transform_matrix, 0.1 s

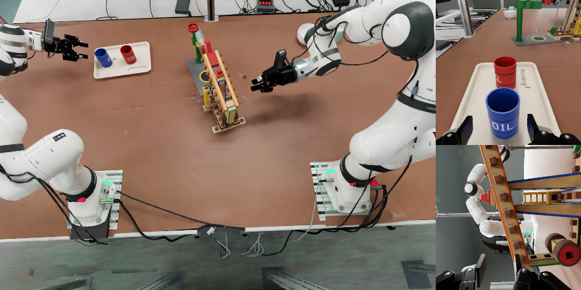R 347 -162 211, -30 96 0, -4 -1 -100, 41. L 683 624 101, 12 -87 -47, -99 -13 -1, 73. Camera -257 11 1030, 39 -1 -92, -5 -100 -1
right matrix: 0.955 -0.037 -0.295 0.347 0.295 -0.014 0.955 -0.162 -0.040 -0.999 -0.003 0.211; gripper: 0.041
left matrix: 0.052 -0.992 0.117 0.683 -0.472 -0.128 -0.873 0.624 0.880 -0.009 -0.474 0.101; gripper: 0.073

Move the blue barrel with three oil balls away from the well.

right matrix: 0.955 -0.035 -0.296 0.347 0.296 -0.015 0.955 -0.162 -0.038 -0.999 -0.004 0.212; gripper: 0.040
left matrix: 0.052 -0.994 0.099 0.682 -0.492 -0.112 -0.863 0.633 0.869 -0.004 -0.495 0.134; gripper: 0.072
